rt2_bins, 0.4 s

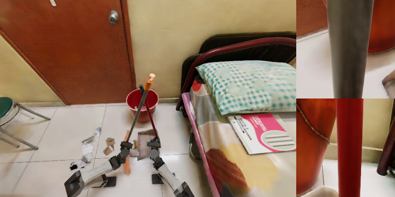R 292 -213 173, 98 -21 -2, -20 -96 20, 17. L 272 60 141, 95 -13 -30, -21 -94 -25, 15. Camera -86 -115 1209, 62 -3 -78, -5 -100 0

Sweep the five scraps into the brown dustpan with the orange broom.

0 128 128 128 128 128 128 255 127 94 130 123 127 132 255
